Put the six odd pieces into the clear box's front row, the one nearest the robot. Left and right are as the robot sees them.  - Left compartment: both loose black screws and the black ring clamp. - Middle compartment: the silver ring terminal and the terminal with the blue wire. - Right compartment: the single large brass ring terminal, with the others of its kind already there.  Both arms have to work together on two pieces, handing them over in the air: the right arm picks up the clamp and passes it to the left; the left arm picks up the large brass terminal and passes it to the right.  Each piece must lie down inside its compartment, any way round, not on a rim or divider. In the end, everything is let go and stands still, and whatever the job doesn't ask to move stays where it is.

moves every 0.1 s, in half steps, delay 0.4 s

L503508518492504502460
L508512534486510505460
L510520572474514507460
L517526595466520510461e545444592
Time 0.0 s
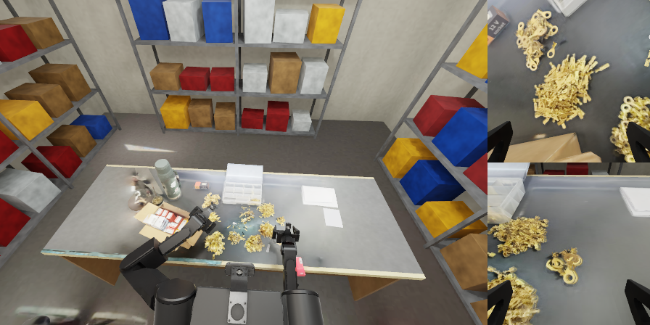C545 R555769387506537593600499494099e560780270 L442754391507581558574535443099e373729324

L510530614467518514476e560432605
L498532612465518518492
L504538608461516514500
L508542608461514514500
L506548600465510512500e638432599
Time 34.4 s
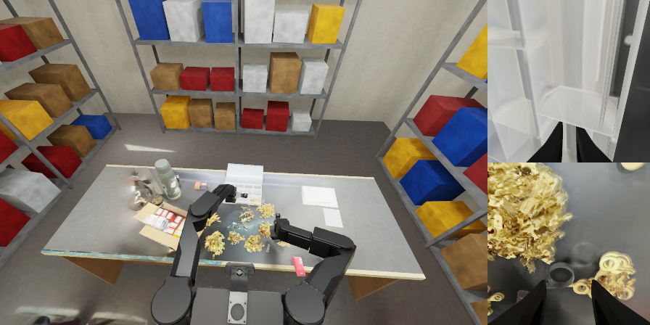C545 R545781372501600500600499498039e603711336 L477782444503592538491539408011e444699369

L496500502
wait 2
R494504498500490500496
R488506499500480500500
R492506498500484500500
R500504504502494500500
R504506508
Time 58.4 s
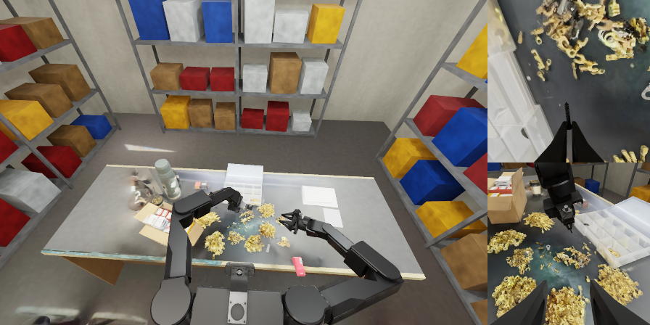C545 R545740384415526546547499588037e626697305 L484771421505597525470525408004e428691368

L499522522504494500496
L504516508
L502500508
L500492508
L502492508
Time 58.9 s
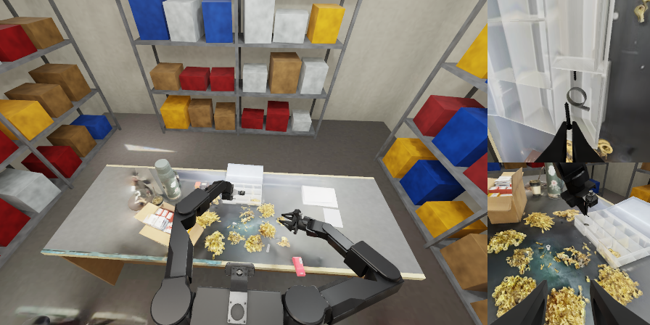C545 R545740384415526546547499588037e626697305 L473771442504593538490538408004e430693369

L502492506
L502492506
L502492506
L502490506
L502490506
L500492504
L500494504
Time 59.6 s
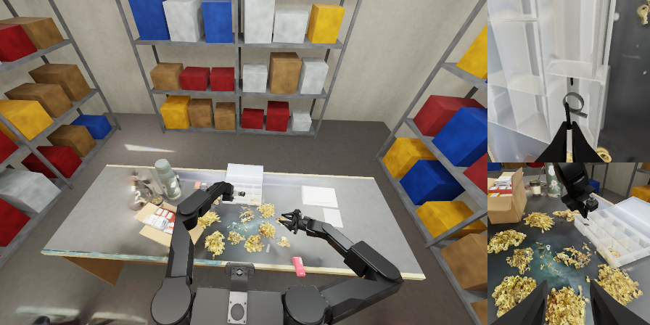C545 R545740384415526546547499588037e626697305 L473773442503593538491538408004e432695369

L500494504
L500494502
L500494502
L500494502
L500494502
hold
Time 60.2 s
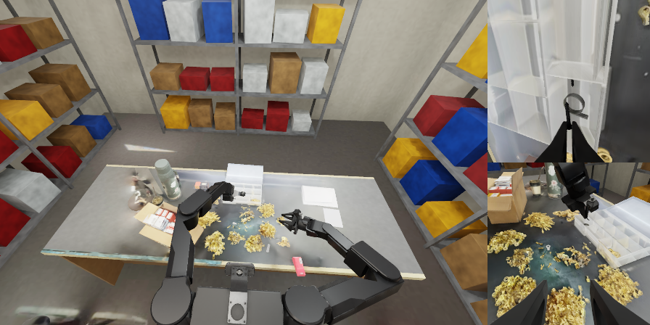C545 R545740384415526546547499588037e626697305 L473774442503593538491538408004e433695369

hold
hold
hold
L504504500
L508510500
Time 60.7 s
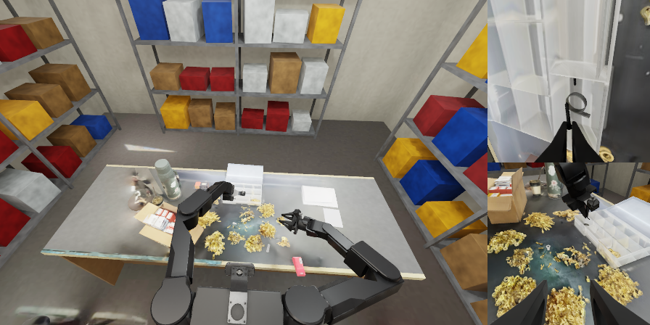C545 R545740384415526546547499588037e626697305 L473773442503592538491538408004e433695369

L510520499
L508530502
L502536502
L496542498
L496540494
L498536494
L500532498
L500532496
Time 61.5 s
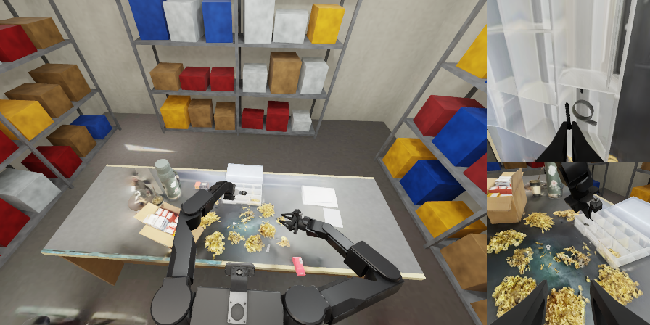C545 R545740384415526546547499588037e626697305 L475775444504592540490540409004e437695369

L498536496
L498536496
L498534494
L498528492
L497524490
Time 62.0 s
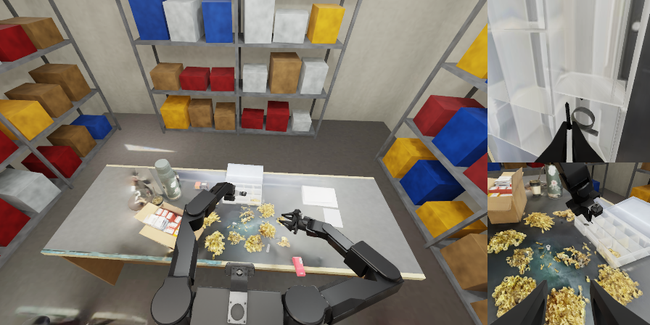C545 R545740384415526546547499588037e626697305 L475777446504592540491540409004e440697369

L497522490496500500514
L499522490496500500508
L497522490496500502505
L499520490
L501516490
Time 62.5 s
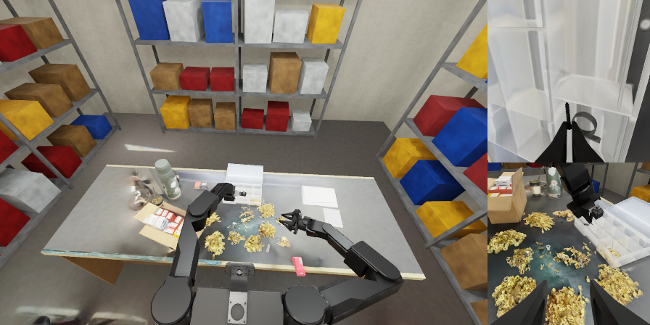C545 R545740384415526546547499588037e626697305 L475779447504592540491540409005e442698369

L502510496
hold
hold
hold
hold
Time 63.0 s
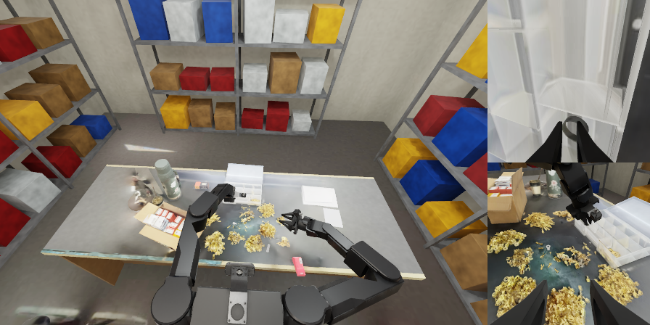C545 R545740384415526546547499588037e626697305 L474782445503592538491539408012e443700369

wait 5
L500490504
L500482508
L503464512
L503450514
L505428516504502498500
L503416516504506498500
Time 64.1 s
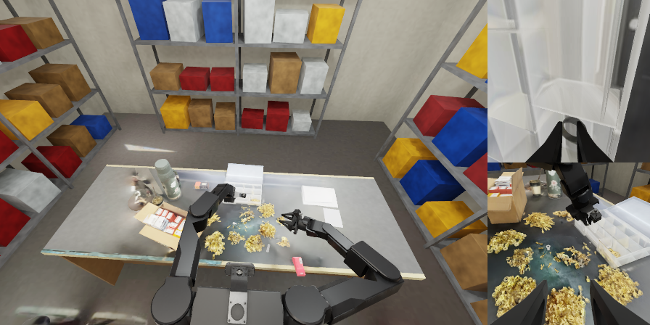C545 R545740384415526546547499588037e626697305 L474782445503593537490537408012e444699369

L507422484494522500500
L500434456486532505500
L506460426486538507500
L515484405486542509500
L524502383478546507509
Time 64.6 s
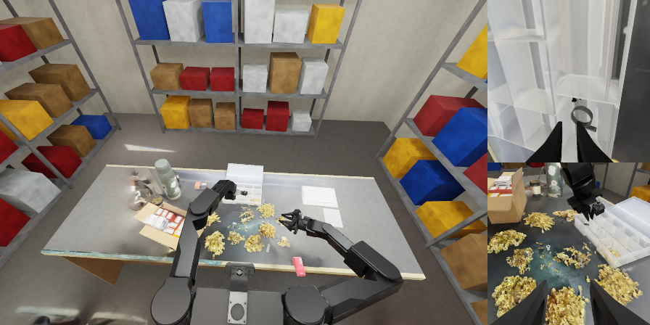C545 R545740384415526546547499588037e626697305 L476774444503594534484534407012e443694369

L528502382480546509509
L526494388482544509505
L520492391482544509500
L515510401484540507500
L513526407484538507500
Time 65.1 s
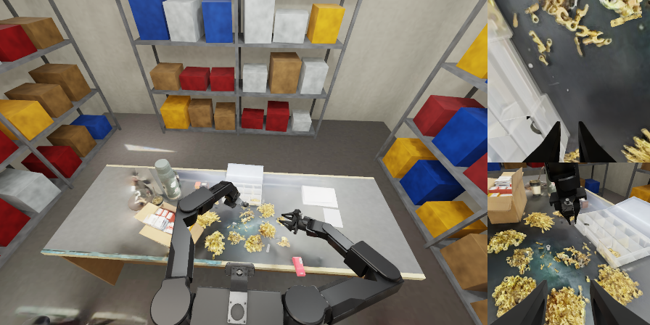C545 R545740384415526546547499588037e626697305 L481771421504599516451516414017e434688369

L505540444490522505500
L503554474496508500500
L503542486
L504524494
L504504504
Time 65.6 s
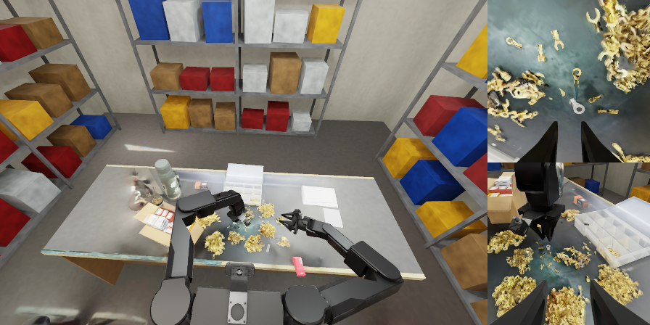C545 R545740384415526546547499588037e626697305 L486775397499600501424500435020e433688369

L504498502e506492502
L504498500e506492502
L502494502
L506490504
L506490504
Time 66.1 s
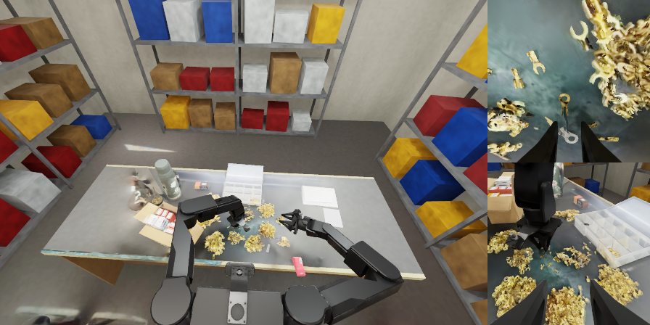C545 R545740384415526546547499588037e626697305 L486783394499600499422499437020e433693369

L506490504
L504490506
L504492504
L502496502
hold
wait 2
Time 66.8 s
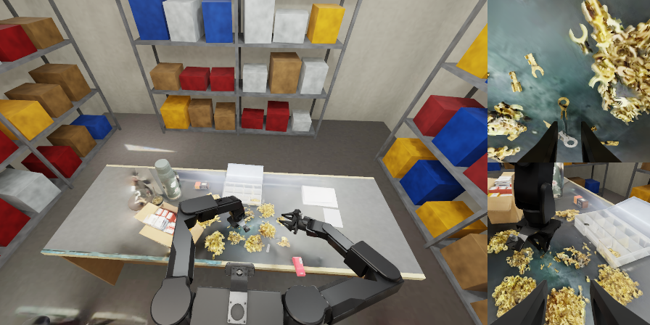C545 R545740384415526546547499588037e626697305 L486783394499600499422499437020e434693369

L500504500
L500510498
L500512496
L500518496
L498522496
L498524492
L496526492
L493524490
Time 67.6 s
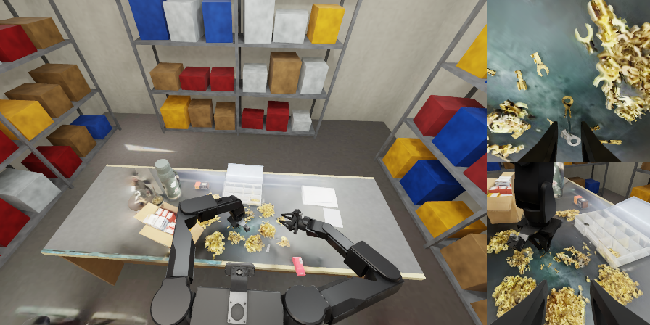C545 R545740384415526546547499588037e626697305 L487783395500600500423500437020e434693369

L496520492
L494518492
L494518492
L493518490
L493518490
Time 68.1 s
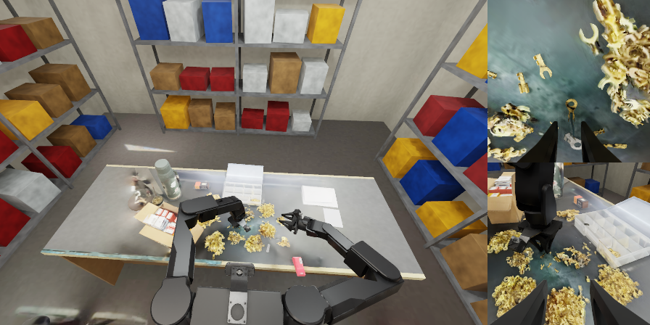C545 R545740384415526546547499588037e626697305 L487784395500600501422501437020e435694369

L496514492
L496508498
hold
L500500500
hold
hold
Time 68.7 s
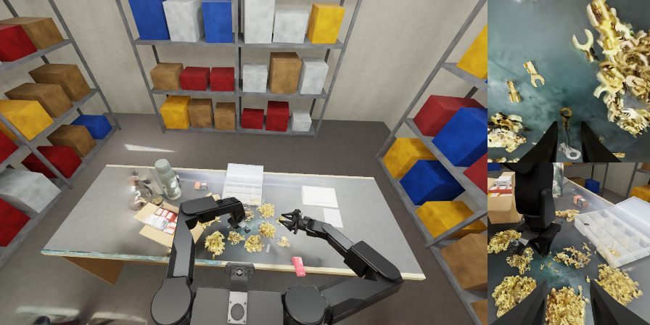C545 R545740384415526546547499588037e626697305 L487786394500600499422499437020e435695369

hold
hold
L502502500500500498480
L500504500500500498480
L498504500500500500493
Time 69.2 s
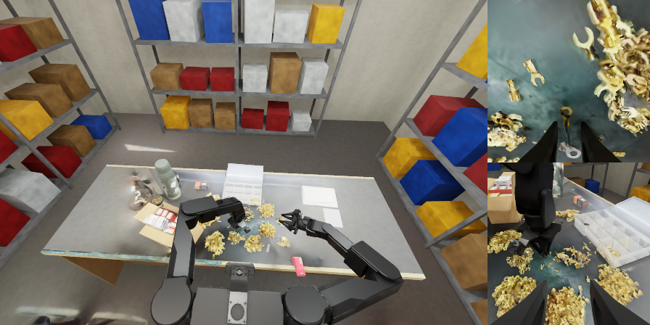C545 R545740384415526546547499588037e626697305 L487786394499600500422499437020e435695369

L498504500500500500495
L498504500500500500495
L498504500500500500495
hold
hold
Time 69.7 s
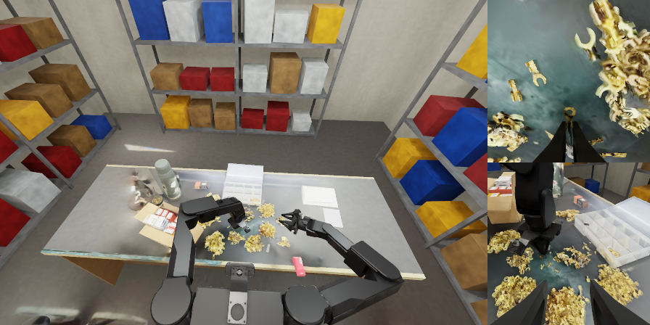C545 R545740384415526546547499588037e626697305 L487786394500600500422500437006e434694369

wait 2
L498486500500498500495
L498468500502494500495
L501432514512478493495
L498400530521464487495
L490408579527462486495
L494440603527462486495
L504468612523458489495
L506474608519460487495
L514478609521460487495
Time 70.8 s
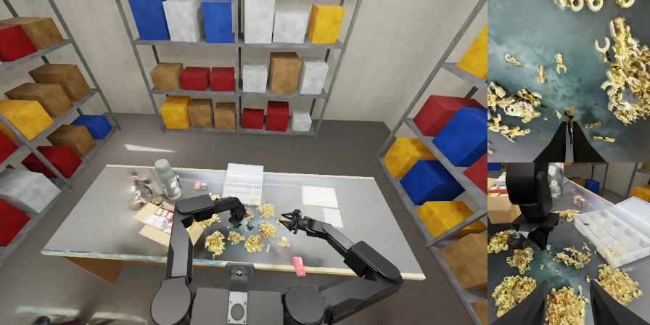C545 R545740384415526546547499588037e626697305 L489777396503600507435508424006e430691369

L514482605519462487495
L512486604519460487495
L508484608521458489495
L506502576514472491495
L503520548508484494495
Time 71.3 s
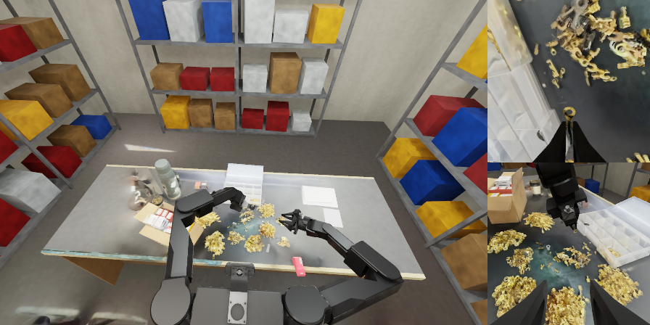C545 R545740384415526546547499588037e626697305 L489769423506595530466530411006e432689369

L497526522504492498495
L494522508
L500506504
hold
hold
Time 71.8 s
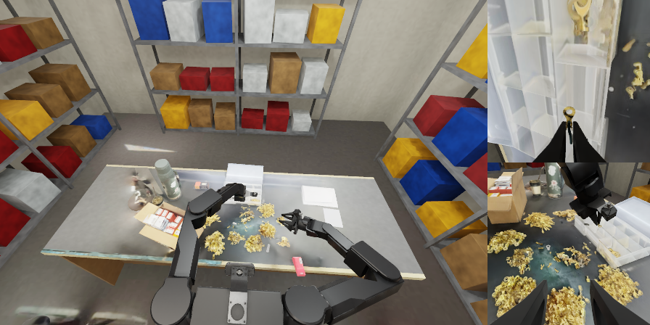C545 R545740384415526546547499588037e626697305 L491772441504590543491543410006e443694369

hold
hold
hold
L502508502
L502518504
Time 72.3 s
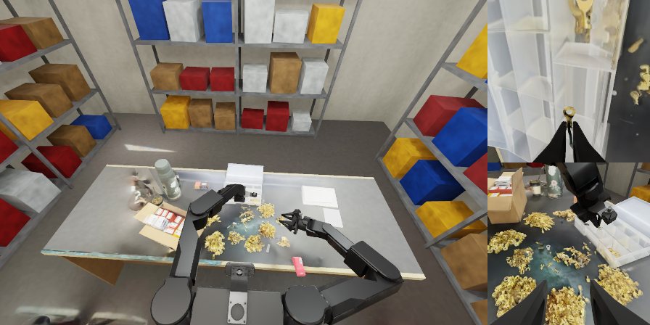C545 R545740384415526546547499588037e626697305 L491773441504590543491543410006e445695369

L502520502
L498522500
L496518504
L496516504
L498514502
L500514502
L500516504
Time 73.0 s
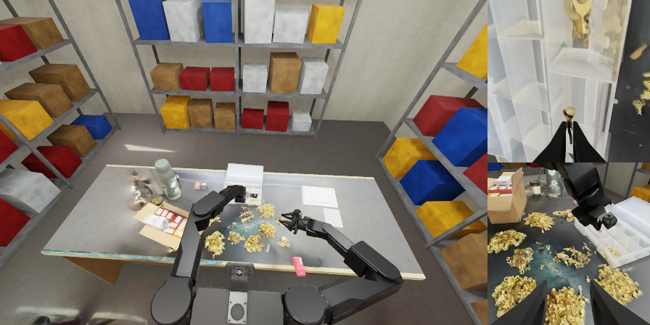C545 R545740384415526546547499588037e626697305 L492776442504590544491544411006e447697369

L498516506
L496512502
L494506500
L496502500498498500514
L496502500498498500507
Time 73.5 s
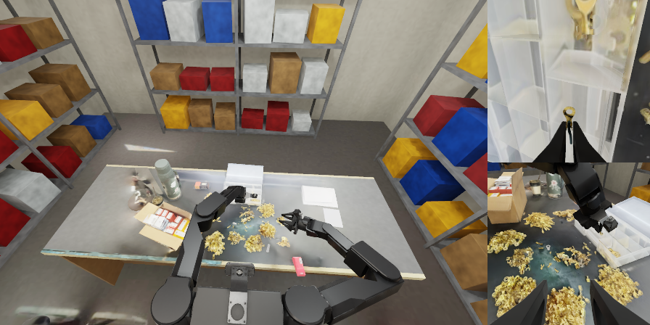C545 R545740384415526546547499588037e626697305 L492779444505590544491544411006e451699369

L498502500500498500505
hold
hold
hold
hold
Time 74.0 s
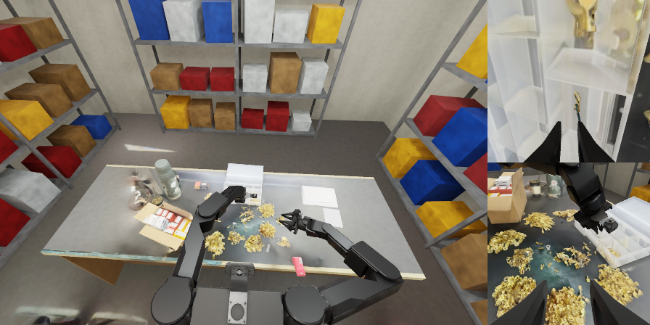C545 R545740384415526546547499588037e626697305 L492779444503590544491544410014e452699368

hold
hold
hold
hold
L498490506
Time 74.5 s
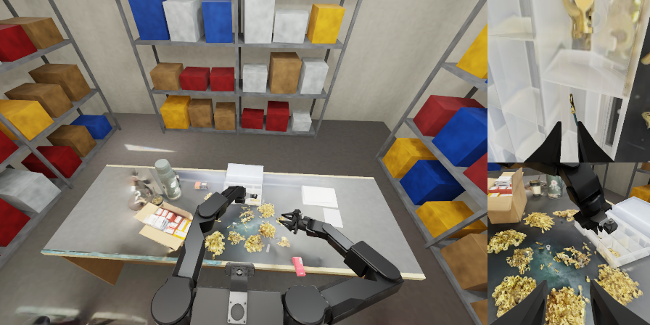C545 R545740384415526546547499588037e626697305 L492780444504590543491544410014e452699368

L497482510
L497464514
L501450516
L505426512498502500500
L504408508494506500500
L494428468488508501500
L486460427480508503500
L478494393472516502500
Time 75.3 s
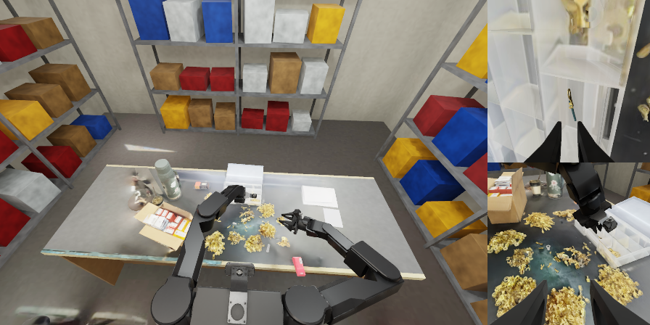C545 R545740384415526546547499588037e626697305 L491778443503592540490540409014e451698368

L482506389474518503500
L489510380474518501513
L489516376472518502513e429524492
L484530389474516503508e443532491
L486542399476512501500
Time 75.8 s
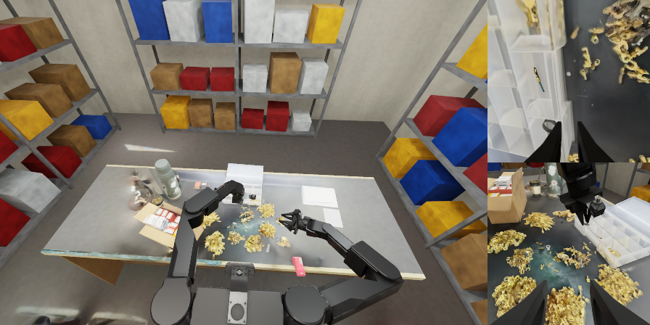C545 R545740384415526546547499588037e626697305 L488768427501597523484523404014e438692369

L489550443488508503500
L489554481
L490540501
L492528504
L494510508
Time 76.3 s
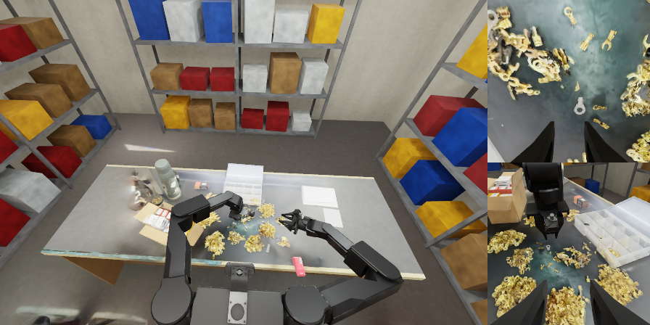C545 R545740384415526546547499588037e626697305 L486775400501600500472500404026e425698368

L496504506
L498502504
L498504504
L498502504
L498502504
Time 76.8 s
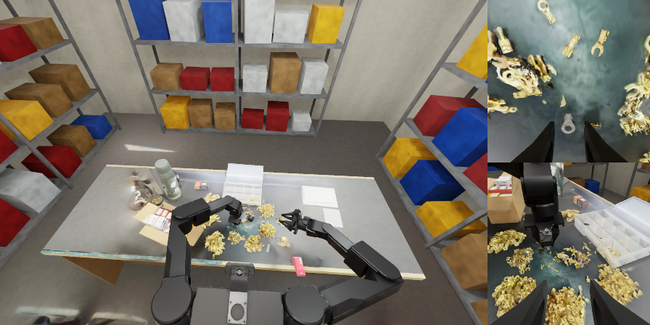C545 R545740384415526546547499588037e626697305 L485782398500600499471499404026e425702367

L500502504
hold
hold
L504500500
hold
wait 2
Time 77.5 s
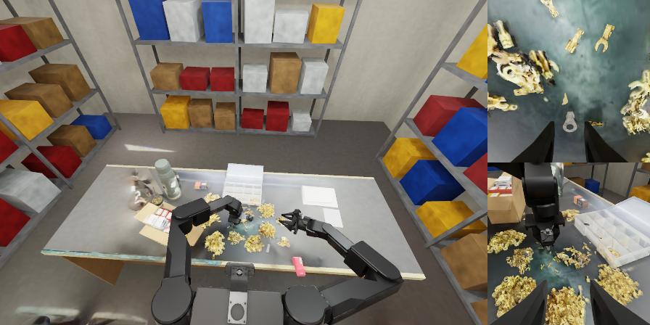C545 R545740384415526546547499588037e626697305 L484783399499600500471499404026e425702367

L502504498
L502510494
L502512492
L501516490
L500516494
L502514494
L502514496
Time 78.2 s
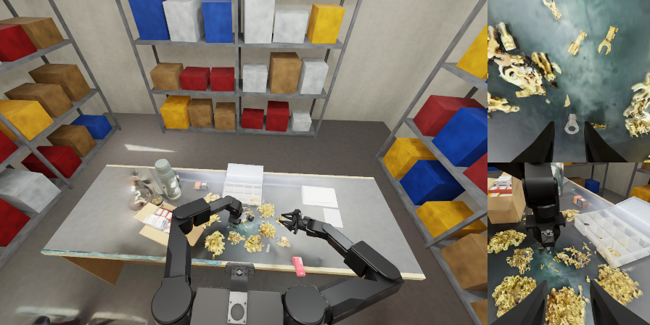C545 R545740384415526546547499588037e626697305 L485783399499600500472500404026e425702367

L502510498
L500506498
hold
hold
L500502500498500498474
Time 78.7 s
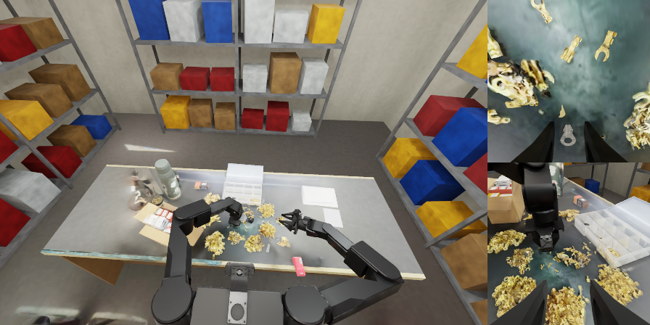C545 R545740384415526546547499588037e626697305 L485786398499600500471500404026e426704367

L500502500498500498474
L498502500500500500487
L498502500500500500492
L498502498500500500492
L498502500500500500492
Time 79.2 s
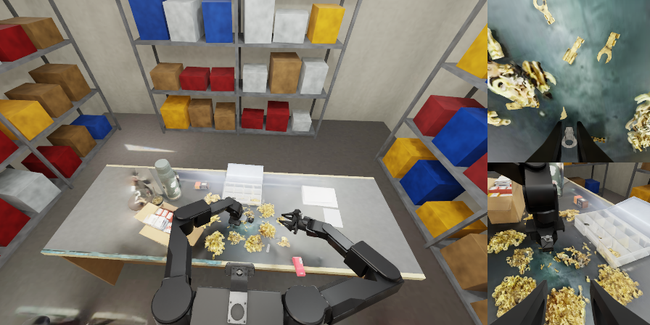C545 R545740384415526546547499588037e626697305 L485786398500600500471500404011e426704367

L498486498500494500492
L500468500502488498492
L500444500504470492492
L492426506507452488492
L489424527513448485492
L500432534513448483492
L513450545509448483492
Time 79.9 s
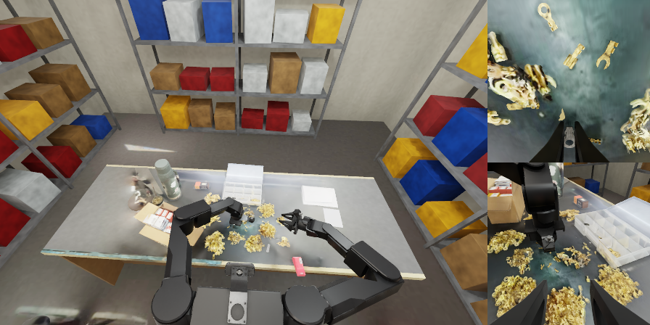C545 R545740384415526546547499588037e626697305 L486785397500600499479499402009e425704367

L513464555509448485492
L512474565509446485492
L519482563507446486492e524500507
L527486559507446486492e536504508
L523482563509448487492
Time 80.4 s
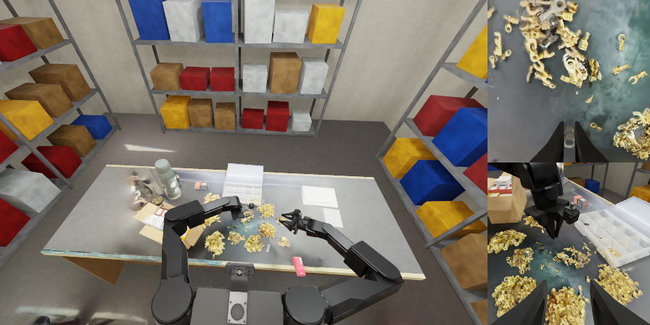C545 R545740384415526546547499588037e626697305 L487773405508599511529508405009e417703365

L522482567507448486492
L520486567507446486492
L520488565507444486492
L521488563505444486492
L519490563505444484492
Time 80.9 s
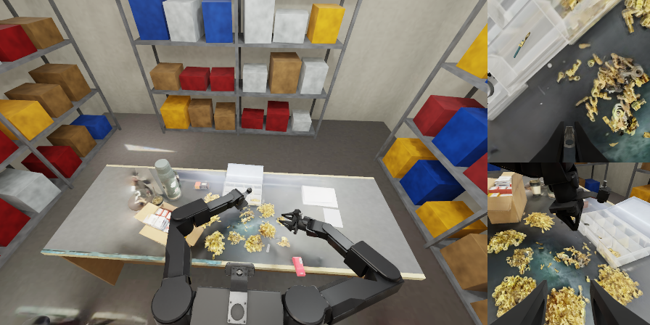C545 R545740384415526546547499588037e626697305 L491769422510596524572510432009e424704366

L517494559507444484492
L508512542501462490492
L503530524498480494492
L495532512498488496492
L492528502496494496492
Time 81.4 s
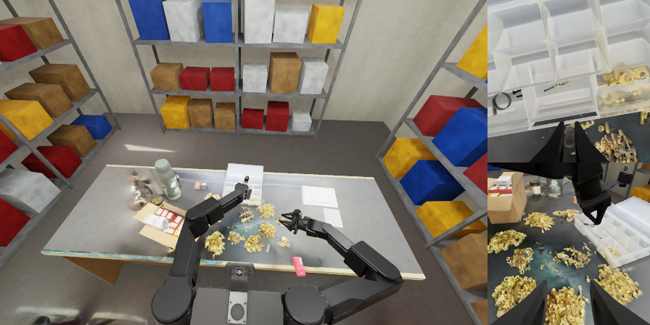C545 R545740384415526546547499588037e626697305 L496766438505593537597504476009e439707368

L498512500
hold
L508496500
L506496500
L502496500
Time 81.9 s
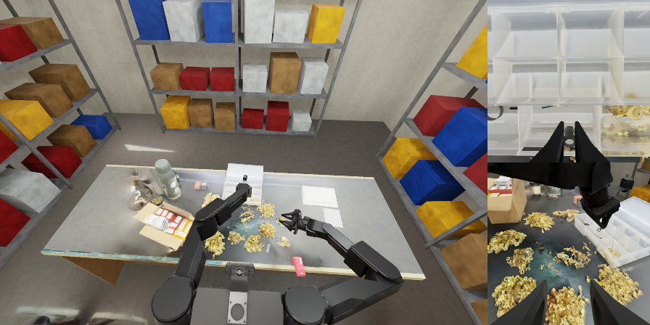C545 R545740384415526546547499588037e626697305 L496771443502592539599502489009e449709367

hold
hold
L498508502
L498518502
L498528498
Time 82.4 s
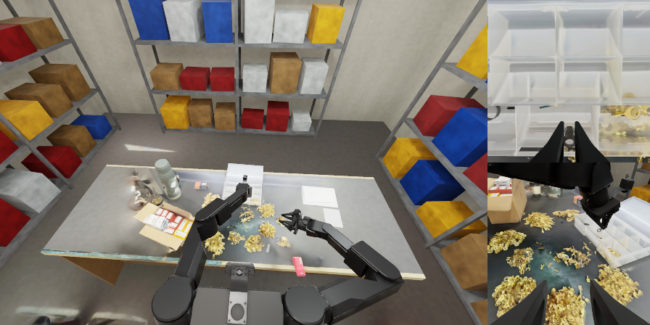C545 R545740384415526546547499588037e626697305 L497771443504592538599500490009e449709367

L502532494
L504522496
L502516498
L500514500
L500520498
L502522498
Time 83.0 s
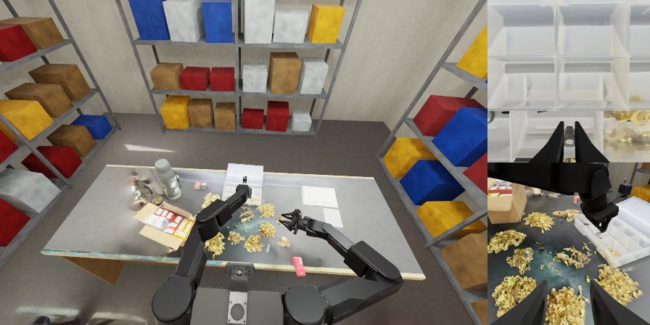C545 R545740384415526546547499588037e626697305 L497775443504592538599500489009e450711367

L504522498
L502516500
L500510498
L500506498
L500506498500500500514
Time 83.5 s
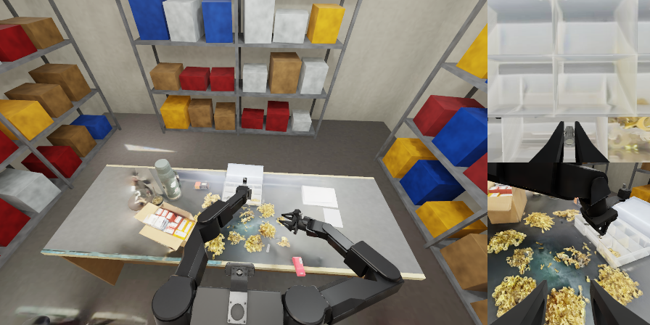C545 R545740384415526546547499588037e626697305 L497778444504592539599500489009e452712366

L500506498500500500508
L500506496498500500505
hold
hold
hold
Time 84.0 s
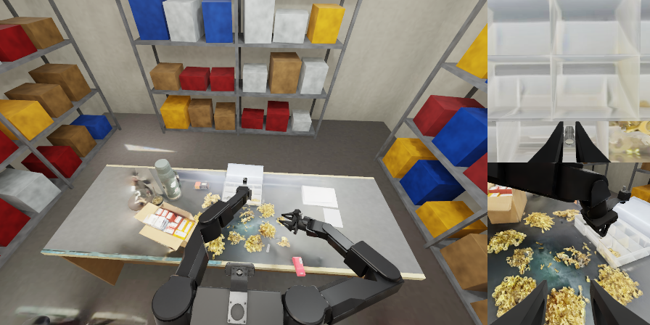C545 R545740384415526546547499588037e626697305 L497780444504592539599500489014e453712366

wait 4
L502492504
L503484510
L503472514
L499460516
L499440518
L499428518506500500500
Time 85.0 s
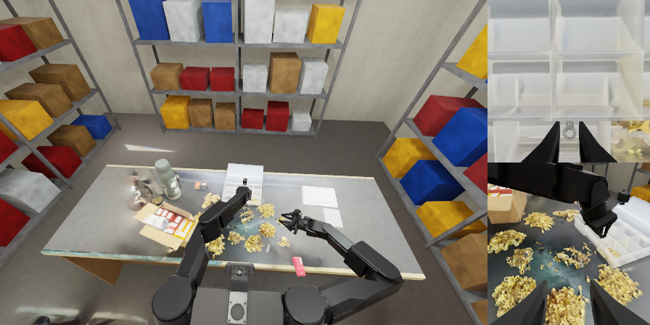C545 R545740384415526546547499588037e626697305 L497781444504593537599500489016e453712366

L494420500506500500500
L477416485506500500500
L460424458508504502500
L454432434508504502500
L472448435506508502514
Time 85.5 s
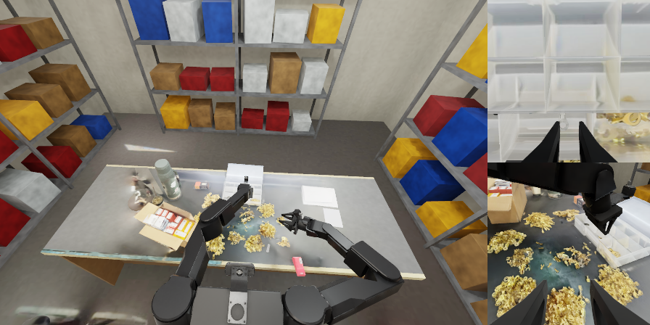C545 R545740384415526546547499588037e626697305 L499774443504593535599500490016e452709367

L483460447506510502514
L488472467506506502508
L479478483506504504500
L478486499504500504500
L478490505
